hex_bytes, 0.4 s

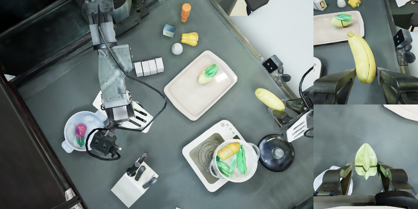R -76 666 109, -1 100 -1, 88 0 -48, 45. L 350 674 137, -39 72 57, 84 2 55, 33. Camera 758, 0 98 21, 100 0 0

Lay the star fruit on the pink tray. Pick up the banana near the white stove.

A8385F8017F580461E8718D473E79681783E811B58
